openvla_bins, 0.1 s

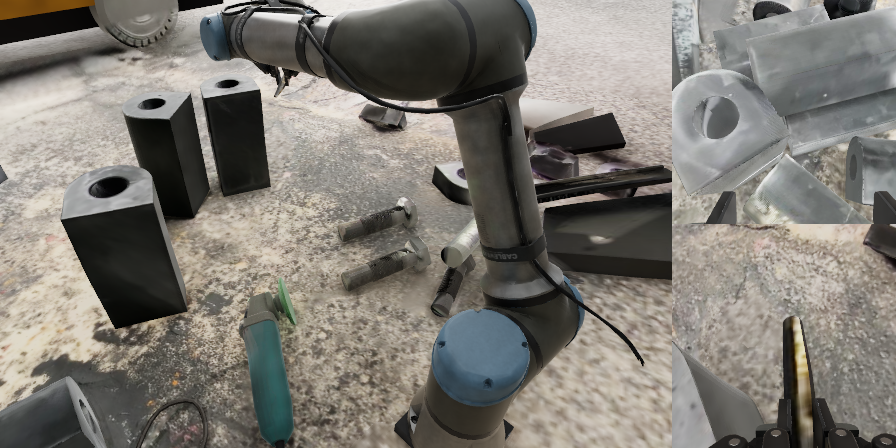R -135 -368 1098, 1 33 94, 99 10 -4, 18. L -672 219 208, -30 50 81, 71 -45 54, 88. Camera 713, 0 -78 -63

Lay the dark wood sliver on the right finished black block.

129 128 129 129 128 128 0 128 128 128 128 128 128 255
